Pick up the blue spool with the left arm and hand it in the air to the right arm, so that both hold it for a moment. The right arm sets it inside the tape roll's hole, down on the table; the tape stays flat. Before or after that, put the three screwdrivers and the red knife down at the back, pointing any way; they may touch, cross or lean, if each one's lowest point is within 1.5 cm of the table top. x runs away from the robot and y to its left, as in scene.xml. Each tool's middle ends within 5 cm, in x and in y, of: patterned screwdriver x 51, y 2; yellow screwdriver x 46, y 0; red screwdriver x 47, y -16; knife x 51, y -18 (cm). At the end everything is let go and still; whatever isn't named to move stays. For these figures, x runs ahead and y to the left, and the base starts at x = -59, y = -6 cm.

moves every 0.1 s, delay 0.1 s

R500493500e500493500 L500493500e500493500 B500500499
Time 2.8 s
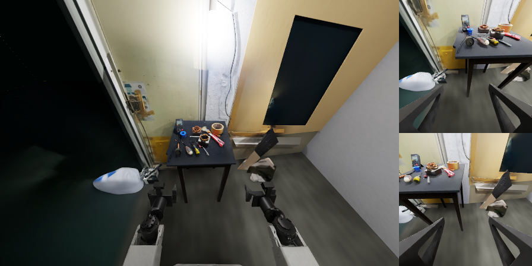C540 R573655325495535594600502504089e572646166 L457659326502537593600499498090e461646166 E500540

R502486502e499487501 L498486500e500486500
R502480502e499481501 L498479500e500480500
R502478501e499478501 L499477500e500478500
R502477501e499478501 L499477500e500477499
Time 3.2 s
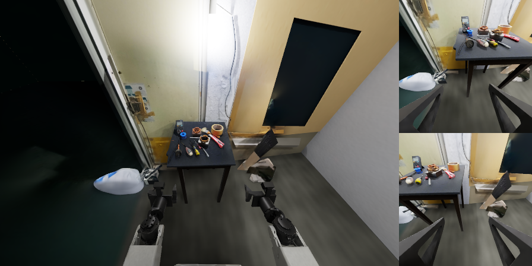C540 R572655321496535594600503503089e570647162 L456659323503537593600499497090e458647164 E500540

R502477501e499478501 L499477500e500477499
R501477501e499478501 L499477500e500477499
R501477501e499478501 L500477500e500478499
R502478501e499479501 L500477499e500478499
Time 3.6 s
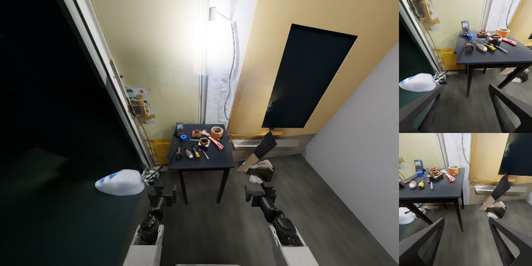C541 R573655324496535594600503503089e571647165 L457659326503537593600499497090e459647167 E500540

R502478501e499478501 L499477499e500478499
R502477501e499478501 L499477500e500477500
R502481502e499482501 L500480500e500481500
R502488502e499489502 L500488499e500488499
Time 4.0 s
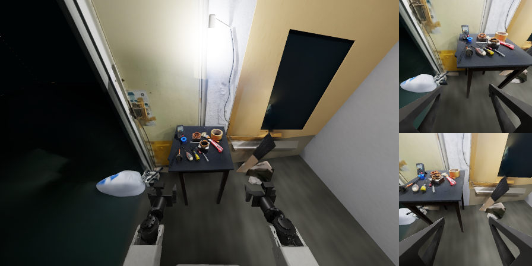C540 R574651327494535593600503506089e576644167 L458655326501537593600499499090e465644167 E500540

R501495501e500494501 L500495500e500494500
Re500496500 L499499499e500495499
Re499496500 Le500496499
Re499496501 Le500496500
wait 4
B505500500
B510500500
B515501500
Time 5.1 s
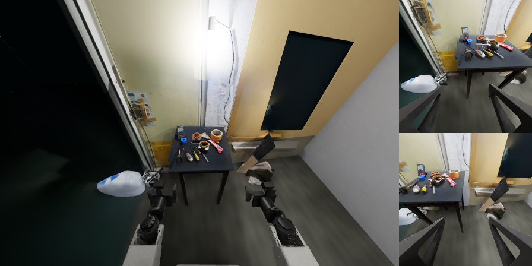C541 R571654327496535594600502503089e569646168 L455657329503537593600499497090e457646170 E500540

B519501500
B520501500
B520501500
B520502500
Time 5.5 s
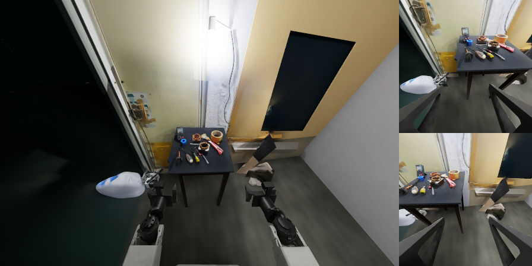C540 R575655328494535593600502505089e576647169 L459658328501537593600499499090e465647169 E500540

B520502500
B520502500
B521502500
B521502500
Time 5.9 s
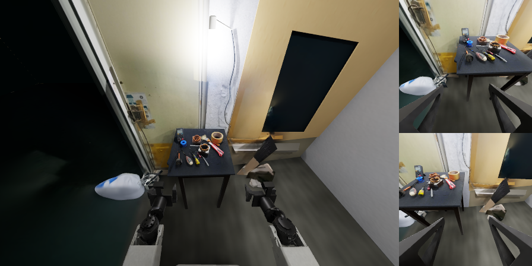C540 R573655327496535594600502503089e571647168 L456659328503537593600499497090e459648169 E500540

B521502500
B520502500
B520502500
B520502499
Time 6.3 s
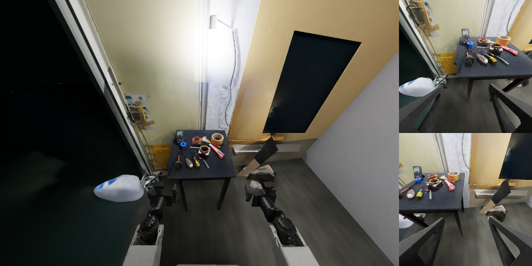C540 R572651328495535594600502504089e572643169 L456654329502537593600499498090e460644170 E500540

B520502499
B521502500
B521502500
B521502500
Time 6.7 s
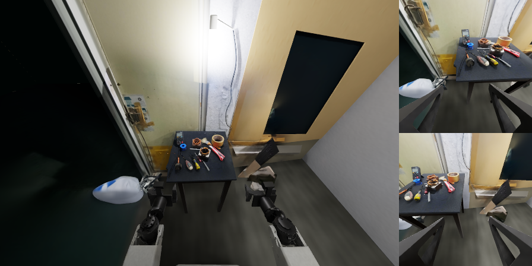C541 R574655325496535594600502503089e572647166 L458658326503537593600499497090e460647167 E500540

B521502500
B520502500
B520502500
B520502500
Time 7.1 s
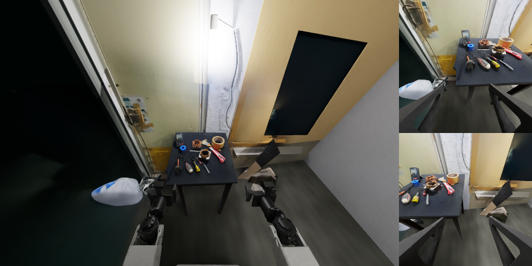C540 R572652329495535593600502504089e572645170 L456656329502537593600499498090e460645170 E500540

B520502500
B520502500
B521502500
B521502500
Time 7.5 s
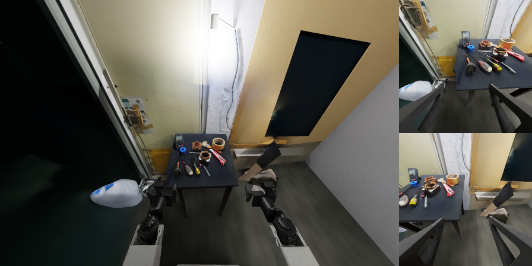C541 R567654329495535594600502504089e567646170 L451657330502537593600499498090e455646171 E500540

B521502500
B521502500
B520502500
B520502500
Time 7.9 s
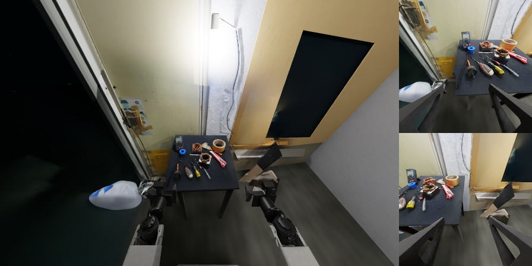C540 R573653328494535593600502505089e575645169 L457656328501537593600499499090e463646169 E500540

B520502500
B520502500
B520502500
B520502500
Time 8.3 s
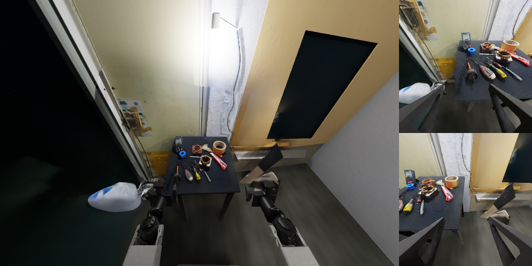C541 R577657326495535594600502504089e576650167 L461661327502537593600499498090e465650168 E500540

B520502500
B521502500
B521502500
B521502500
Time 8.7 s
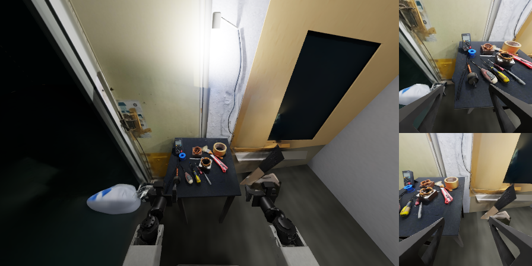C541 R572654326495535593600502505089e572646167 L456657326502537593600499498090e461647167 E500540

B521502500
B520502500
B520502500
B520502500
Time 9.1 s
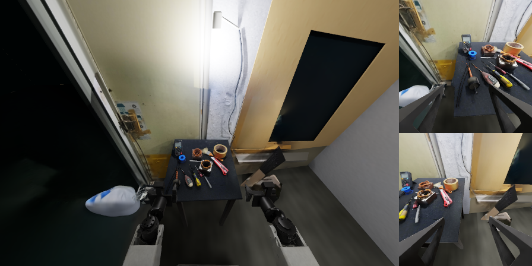C540 R576655323495535593600502504089e576647164 L460658323502537593600499498090e464647164 E500540

B520502500
B520502500
B521502500
B521502500
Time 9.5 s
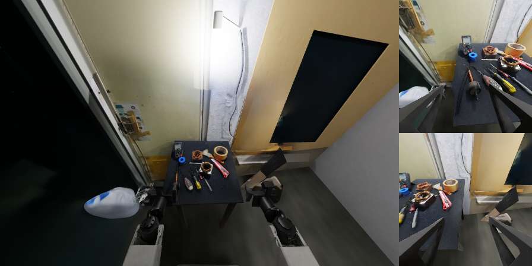C540 R571652328495535593600502505089e572644169 L455655328502537593600499499090e460644169 E500540

B521502500
B520502500
B520502500
B520502500
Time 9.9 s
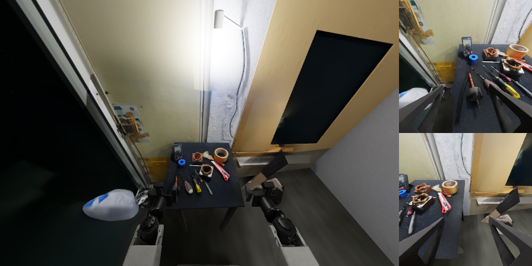C540 R568652327495535593600502504089e568644168 L452655327502537593600499498090e456645168 E500540

B520502500
B521502500
B521502500
B521502500
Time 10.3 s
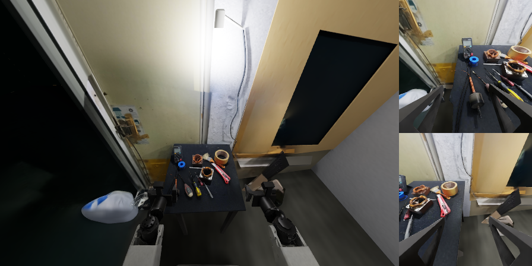C541 R568656326496535594600502503089e566648167 L452659328503537593600499497090e455648168 E500540

B520502500
B520502500
B520502500
B520502500
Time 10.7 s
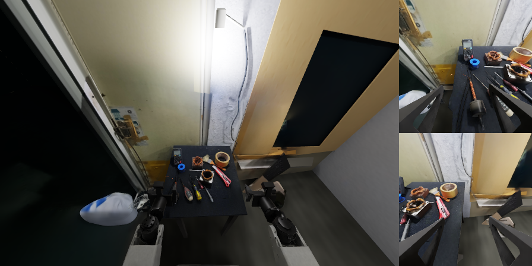C541 R573654328495535593600502505089e573646169 L457657328502537593600499499090e462646169 E500540

B520502500
B521502500
B521502500
B521502500
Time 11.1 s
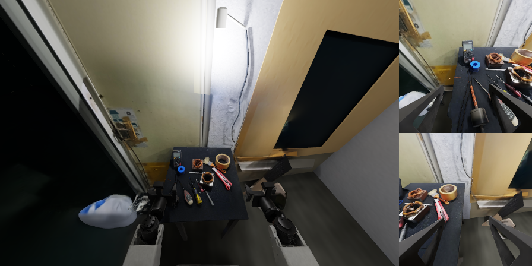C540 R575654325495535593600502505089e575646166 L459657325502537593600499499090e464646166 E500540

B521502500
B520502500
B520502500
B520502500
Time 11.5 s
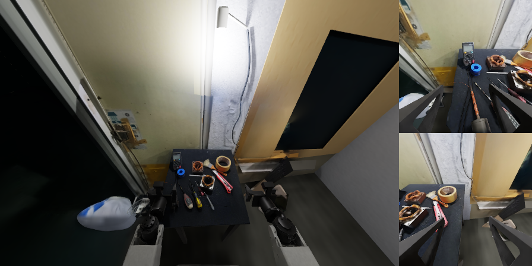C540 R570650326496535594600502504089e569642167 L454653328502537593600499498090e458643168 E500540

B520502500
B520502500
B520502500
B520501500
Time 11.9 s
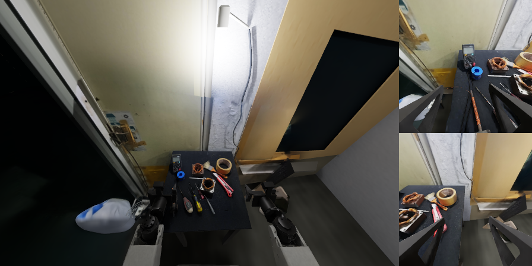C540 R572657331495535593600502504089e572649172 L456660331502537593600499498090e460649172 E500540

B521501500
B521502500
B521502500
B521502500
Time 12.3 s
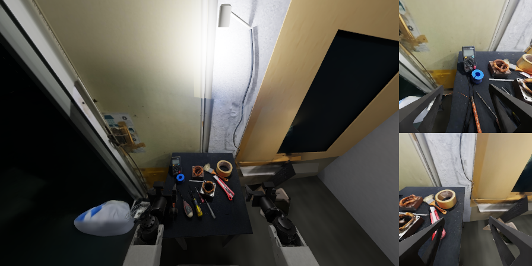C540 R574655331496535594600502504089e573647172 L458658333503537593600499498090e462647173 E500540

B520502500
B520502500
B520502500
B520502500
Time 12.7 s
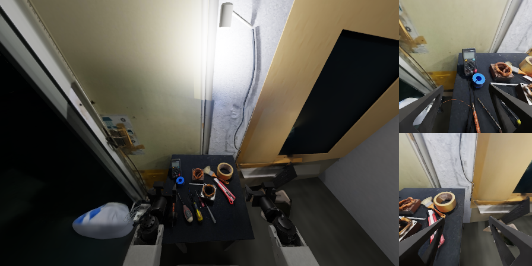C540 R571658327495535593600502504089e570650168 L454661327502537593600499498090e459650168 E500540

B521502500
B521502500
B521502500
B520502500
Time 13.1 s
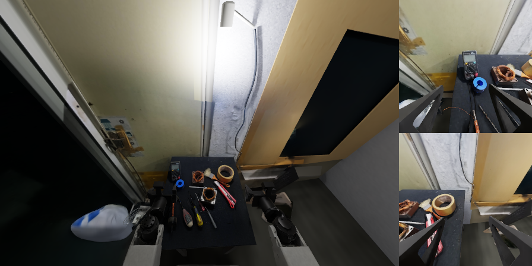C540 R574655327496535594600502503089e572647168 L458658329503537593600499497090e460648170 E500540

B520502500
B515502500
B510501500
B506501500
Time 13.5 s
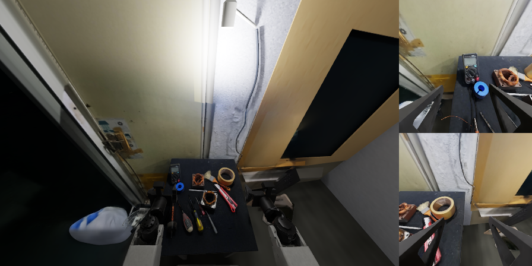C541 R567653323495535593600502505089e567645164 L451656323502537593600499499090e456646164 E500540

hold
hold
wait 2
R496498501499497502500 L501499501499502501500
R492497501498493504500 L502499502499504503500
